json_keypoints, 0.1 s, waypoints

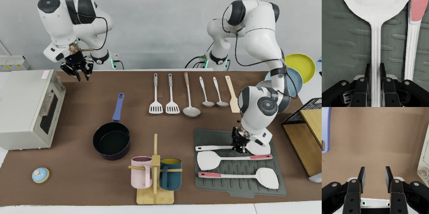R 426 -376 234, -1 0 -100, 8 -100 0, 34. L 694 336 27, 1 0 -100, 100 1 1, 17. Camera 1056 -53 883, -58 4 -82, 3 100 2
{"right": {"points": [427.1, -376.8, 354.4, 424.2, -349.3, 234.5, 428.6, -403.6, 234.3]}, "left": {"points": [693.5, 336.2, 147.5, 712.4, 335.9, 27.6, 675.8, 335.7, 27.4]}}

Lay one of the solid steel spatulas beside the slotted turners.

{"right": {"points": [426.8, -376.5, 354.4, 424.1, -349.4, 234.5, 428.4, -403.1, 234.3]}, "left": {"points": [677.5, 338.2, 190.1, 687.9, 337.8, 70.2, 667.9, 337.9, 70.1]}}
